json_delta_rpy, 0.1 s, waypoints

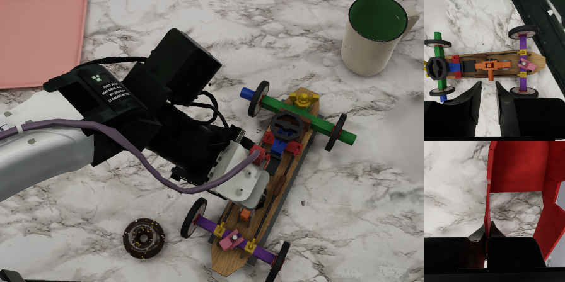R 432 -448 37, 31 -7 -95, -21 -98 0, 3. L 194 3 150, -19 -70 -69, -87 44 -21, 23. Camera 1 -1 697, 41 6 -91, 4 -100 -5

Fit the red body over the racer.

{"right": {"position": {"x": -0.5, "y": -0.5, "z": 3.2}, "rotation": {"roll": 0.2, "pitch": 0.3, "yaw": 0.5}, "grip": 0.00}, "left": {"position": {"x": 0.3, "y": 2.7, "z": 0.9}, "rotation": {"roll": -0.1, "pitch": 0.6, "yaw": 1.0}}}
